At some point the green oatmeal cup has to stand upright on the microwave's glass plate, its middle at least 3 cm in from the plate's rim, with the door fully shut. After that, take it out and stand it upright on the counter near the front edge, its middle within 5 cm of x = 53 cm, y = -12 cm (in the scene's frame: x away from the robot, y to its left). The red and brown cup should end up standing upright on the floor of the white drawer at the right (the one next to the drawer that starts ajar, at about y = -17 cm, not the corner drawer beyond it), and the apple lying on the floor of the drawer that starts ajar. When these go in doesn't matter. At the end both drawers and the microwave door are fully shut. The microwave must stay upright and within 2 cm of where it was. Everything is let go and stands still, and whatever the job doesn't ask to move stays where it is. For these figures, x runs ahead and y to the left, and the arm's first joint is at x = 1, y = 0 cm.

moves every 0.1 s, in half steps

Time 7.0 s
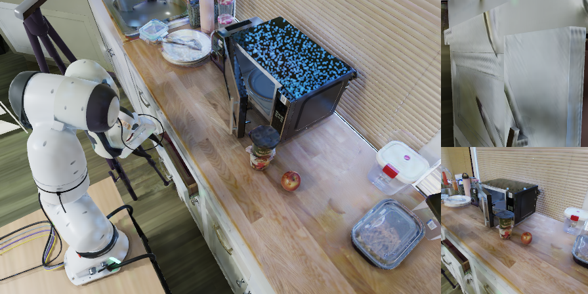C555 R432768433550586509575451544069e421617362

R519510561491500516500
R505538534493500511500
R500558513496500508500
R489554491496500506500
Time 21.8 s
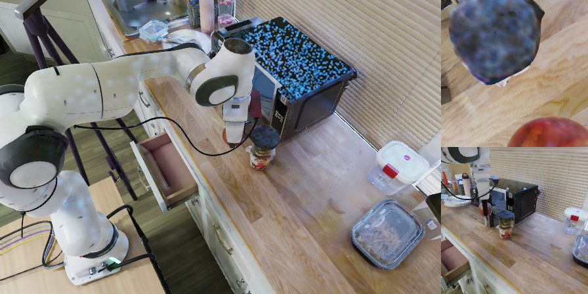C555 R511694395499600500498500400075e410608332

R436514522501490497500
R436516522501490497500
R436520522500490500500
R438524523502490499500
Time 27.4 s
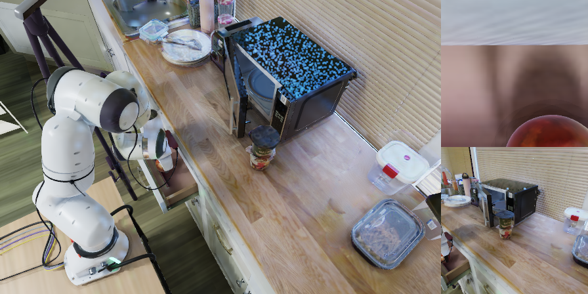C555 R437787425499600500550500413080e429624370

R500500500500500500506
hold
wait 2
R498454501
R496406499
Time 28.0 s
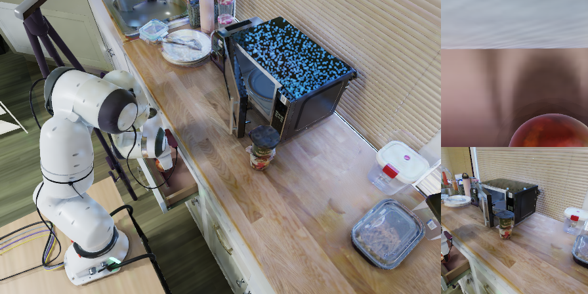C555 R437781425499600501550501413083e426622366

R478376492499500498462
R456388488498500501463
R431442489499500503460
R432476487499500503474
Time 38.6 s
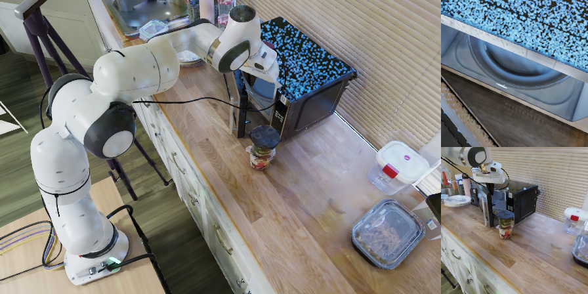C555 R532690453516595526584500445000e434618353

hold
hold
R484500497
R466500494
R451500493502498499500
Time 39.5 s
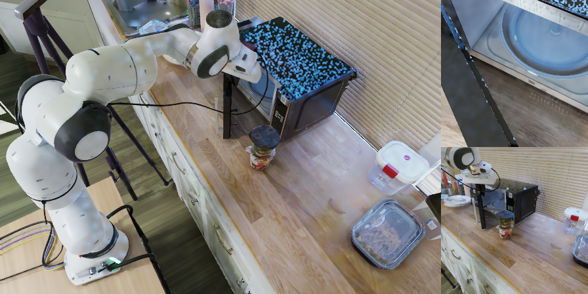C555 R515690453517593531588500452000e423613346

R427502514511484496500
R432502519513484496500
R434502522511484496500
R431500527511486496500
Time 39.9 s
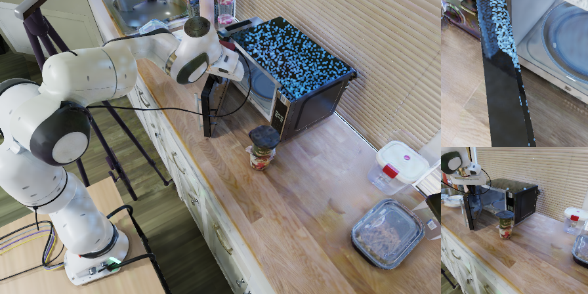C555 R500690457516590540593500463000e414610342

R435500532511484496500
R440500535513484496500
R465502520508492499500
R473500520508492499500
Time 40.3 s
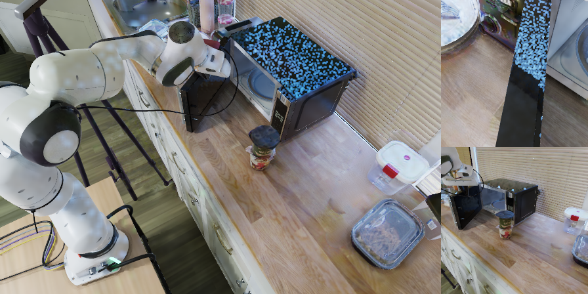C555 R490690463515587548596500471000e410609340

R474498523508490499500
R468500530508490499500
R472502524506492498500
R480498517506494498500
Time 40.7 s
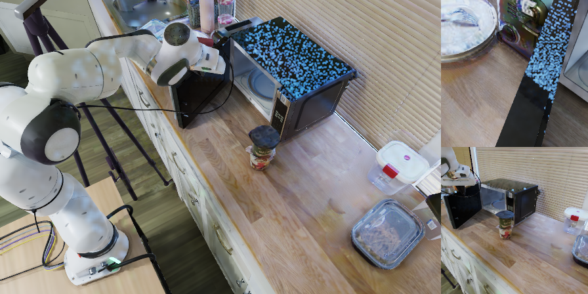C555 R485690467513584552597500477000e410609340

R486500513504496501500
R485500511504496501500
R489500510
R489500512502496499500
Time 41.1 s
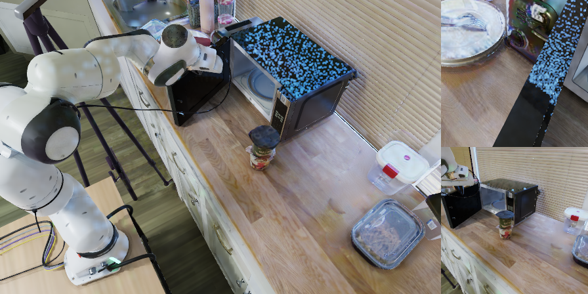C555 R482690469511583555598500479000e409609341

R489500512502496499500
R488500515504496499500
R493500511
R497500505
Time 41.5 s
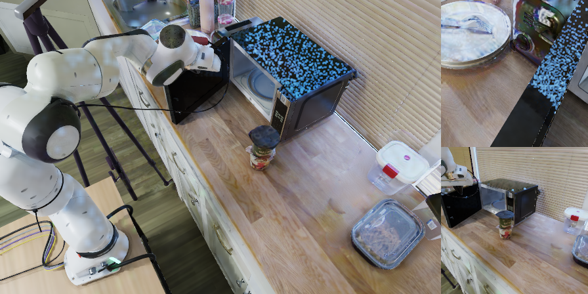C555 R480690471511582556598500481000e409609341

hold
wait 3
R524500483509494501537
R547498463515490499537
R559498450518488498526
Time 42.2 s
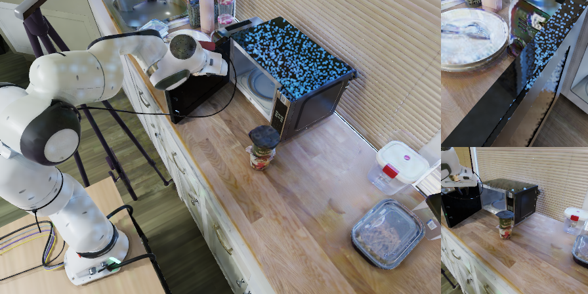C555 R486690468509579561599500485031e410609340

R547496452518490498540
R540498455519490500534
R544502449518490498519
R534506444515494499515
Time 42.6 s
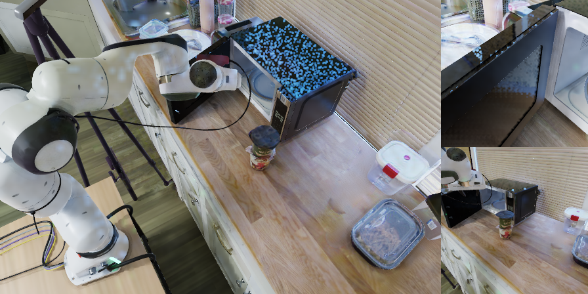C555 R497689456505569572600500492074e410609336

R524510439512498498513
R514514434509500497506
R507514434510502499500
R503518434508504499500
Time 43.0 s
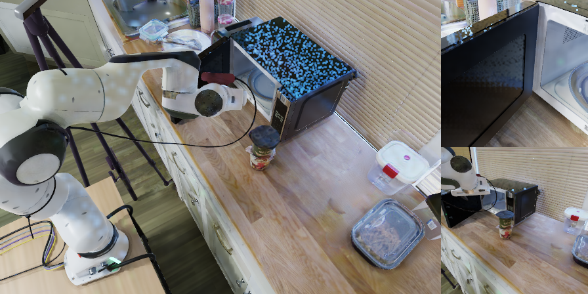C555 R501692442507564576600500491083e407608331

R500520432506504500500
R500520432506506498500
R500518432506506498500
R500520432506506500500
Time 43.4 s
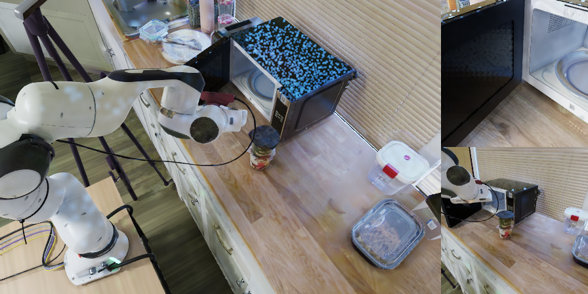C555 R502697428511561578599499486083e403608326

R500520432506504500500
R502518432506504500500
R501518434506506498500
R499518435506506498500
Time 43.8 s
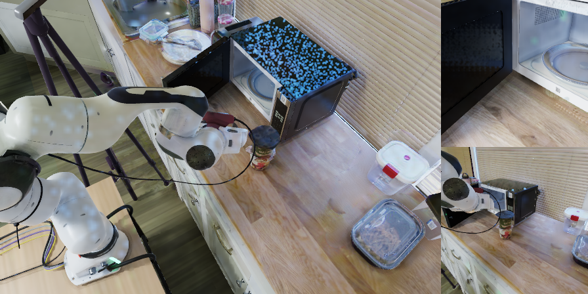C555 R503701414515558580598499482083e399608321

R500520432508506499500
R502520432508504499500
R507520432508506497500
R508522436506506498500
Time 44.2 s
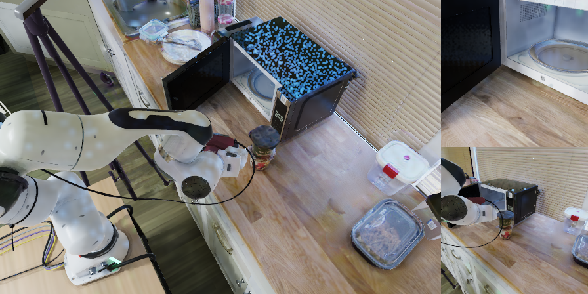C555 R504705400519554582597499477083e397609317

R509522438506506500500
R521524442508510499500
R533528447508512497500
R547532465508516497500
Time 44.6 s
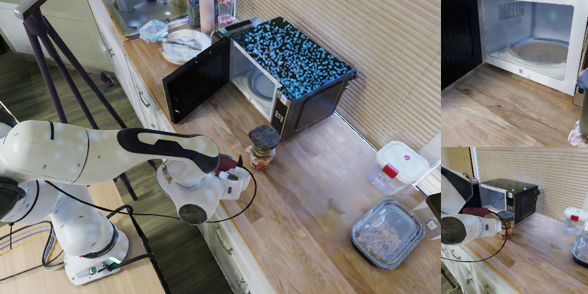C555 R510710388527549583595500469083e400609317

R558530478509516497500
R559526488507516496500
R535518492504510499500
R528512497504508499500
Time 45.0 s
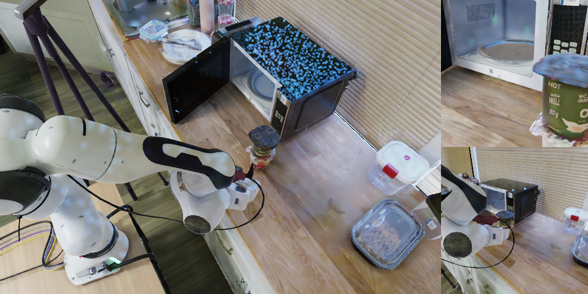C555 R519715385536545582592500460083e409608322

R529508499506508498500
R533516497504508499500
R526514502502506499500
R519504500502506499500
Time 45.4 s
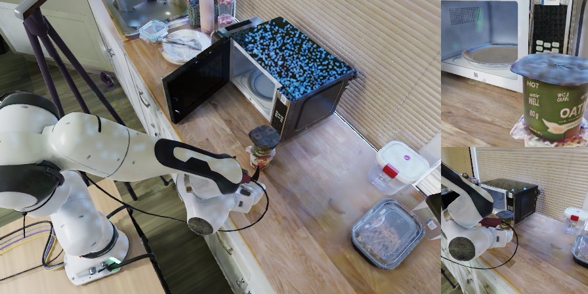C555 R525717385540543581589500455083e414609325

R514506497
R514508497502504499500
R517508501
R515508499502504499500
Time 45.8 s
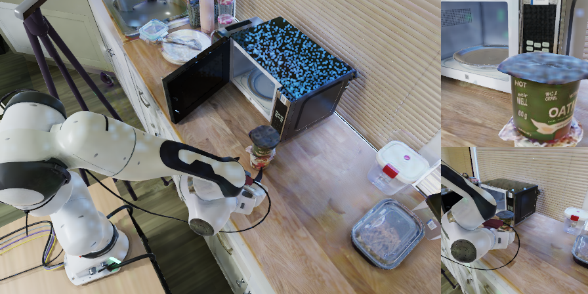C555 R528718384543541580588500453083e417609326

R513506500
R506502500
hold
hold
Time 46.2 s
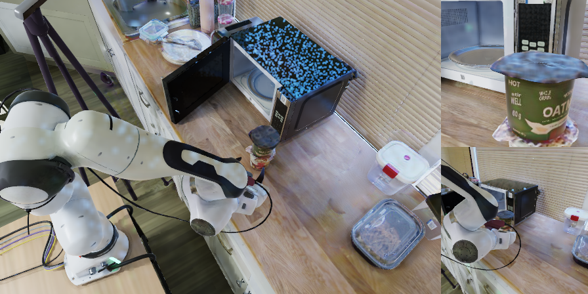C555 R529719384544541580588500452083e419610328

hold
R513508527507502496500
R526514552512502492500
R537524566514500491500
R538516561509500495500
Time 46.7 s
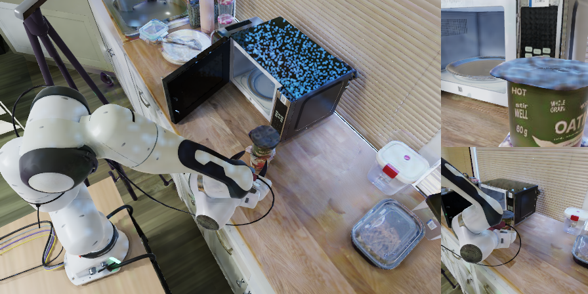C555 R534722394545533583588500452083e426612334

R534502550
R520498535
R516500528
R517502524
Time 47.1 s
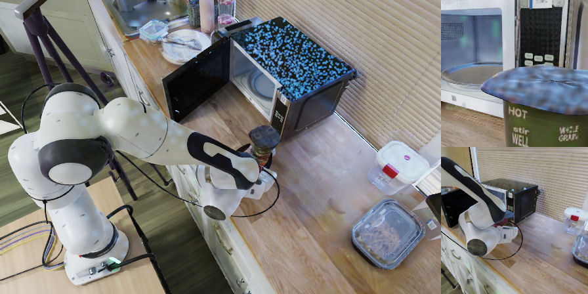C555 R539721402546531583587500452083e430614338

R511502520
R510502518
R511500513
R510500518
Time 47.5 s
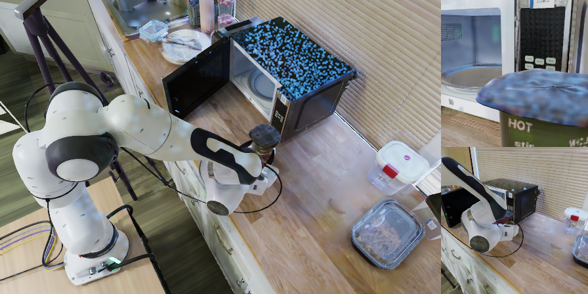C555 R541721405546531583587500452083e432614340

R506504511
R505502509
R507500508
R509500514
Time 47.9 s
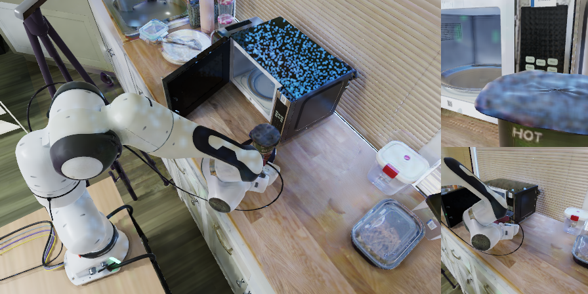C555 R542721407546531583587500452083e433615341

R507502515
R506502511
R504500505
hold
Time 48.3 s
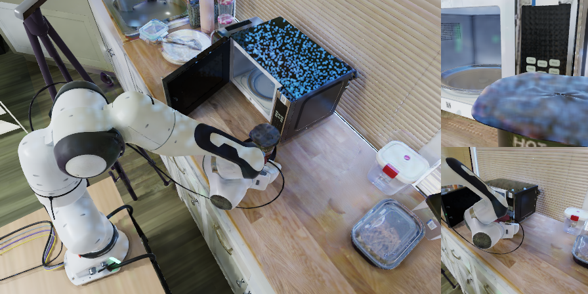C555 R543722409546531583587500452083e434616342

hold
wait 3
R500500500500500500494
R500500500502500499494
R500500500502500499488
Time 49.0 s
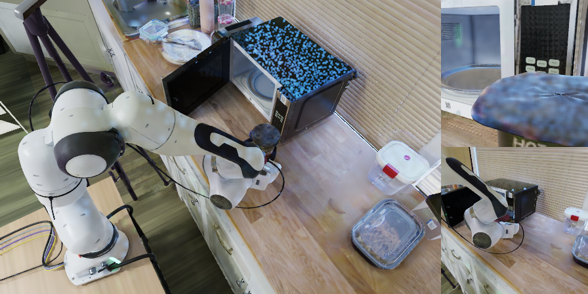C555 R543722409546531583587500451082e434616342

R500502500500500500494
R498502501500500500494
R491476518500496500494
R482452535500494500504
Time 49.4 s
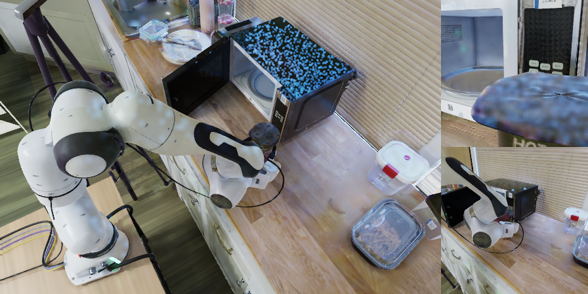C555 R543721410546531583588500452082e434615342

R477458556500490500500
R472484562498490501500
R474508566499488503500
R477502565500490500500
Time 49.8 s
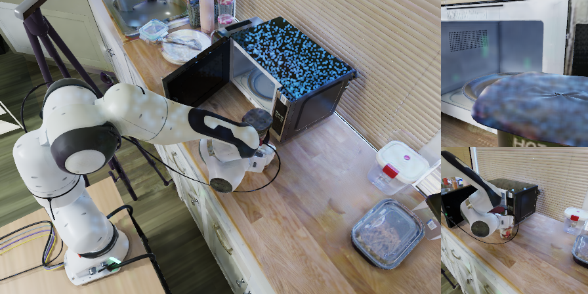C555 R536716425538531587592500460082e431615344

R480494566502492499500
R477500565500492500500
R478504566500494500500
R483502567500496500500
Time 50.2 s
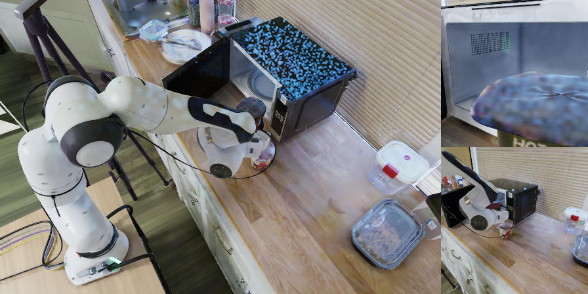C555 R531716439533531589594500465082e432616348

R480504566
R483504567500498500500
R483504567
R484504566500498500500
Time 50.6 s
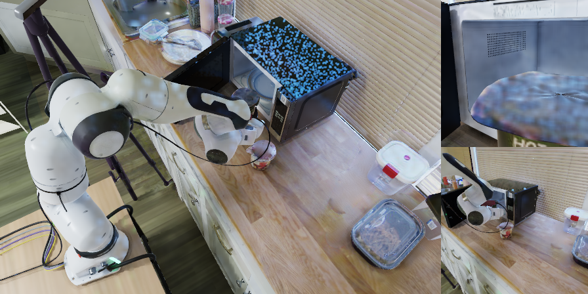C555 R526717453531531590594500467082e432618353

R486504564
R488502557500498500500
R490502546
R493502536
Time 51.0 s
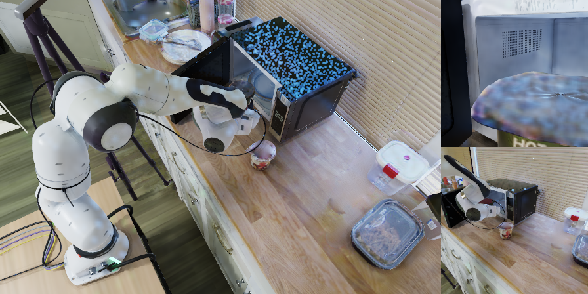C555 R523718464530531590595500469082e433620358

R496500527499498498500
R496500525
R496500520
R497500516
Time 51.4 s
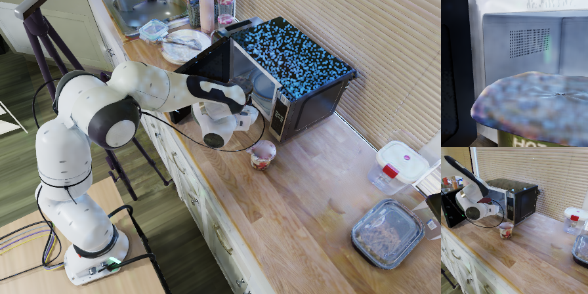C555 R522719468529532590595500470082e434621360

R497500516
R498500513
R497500516
R498498513
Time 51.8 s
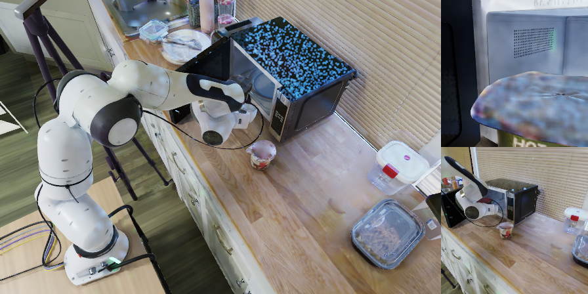C555 R521719471529532590595500470082e434622362

R501498508
hold
hold
R503496501
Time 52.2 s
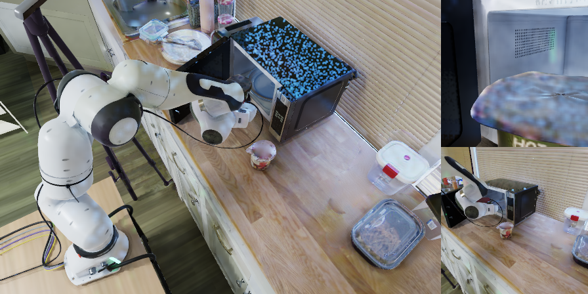C555 R521719472529532590595500470082e434622362

R503496501
hold
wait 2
R513502527
R527502554500502500500
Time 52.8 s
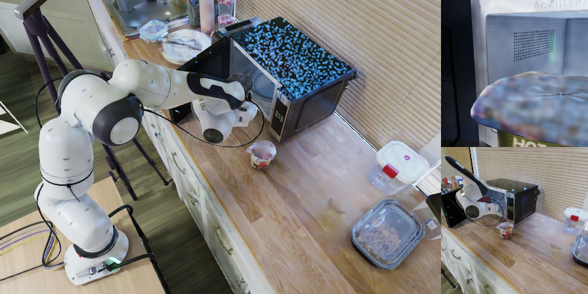C555 R523718475529531590595500469082e435624364

R536506570501504502500
R537506566501506502500
R539502561500506500500
R539502561500506500500
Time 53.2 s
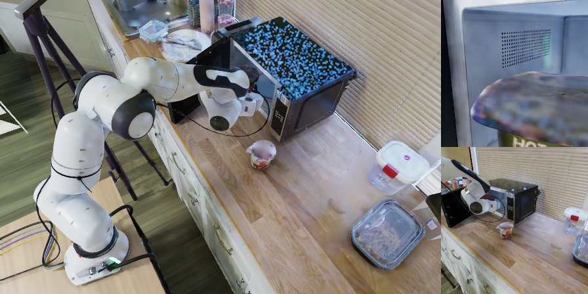C555 R530719488532531589594500466082e439632373

R543506559498508501500
R551506552500510500500
R556504548500510500500
R553506545500510500500
